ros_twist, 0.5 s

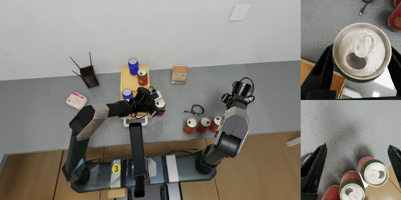R 265 -510 203, 47 -44 -77, -68 -74 1, 81. L 290 -121 170, 29 -74 -61, -93 -37 0, 65. Camera -142 -49 978, 51 -2 -86, -8 -100 -2

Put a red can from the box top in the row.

right_twist: {linear: {x: 0.000, y: 0.000, z: 0.000}, angular: {x: 0.00, y: 0.00, z: 0.00}}
right_gripper: {position: 0.082}
left_twist: {linear: {x: -0.148, y: -0.156, z: -0.127}, angular: {x: -0.01, y: 0.00, z: -0.23}}
left_gripper: {position: 0.024}
